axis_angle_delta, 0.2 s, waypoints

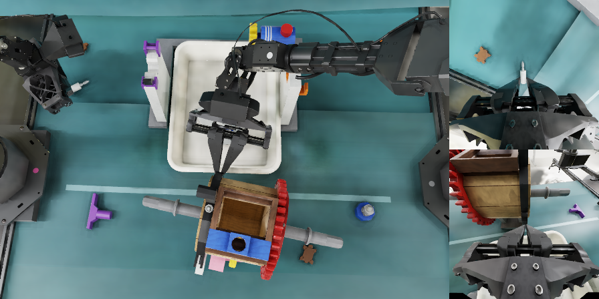R 8 22 74, -87 18 -47, 20 98 1, 0. L 197 357 17, 13 -22 -97, -87 -50 0, 13. Camera -176 0 785, 30 2 -95, 3 -100 -1

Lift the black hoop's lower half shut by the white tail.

right position: 0.0 0.0 0.0; rotation: -0.05 -0.90 -0.43 0.1
left position: 0.1 0.0 0.0; rotation: 0.54 0.82 -0.18 0.1; gripper: 0.3
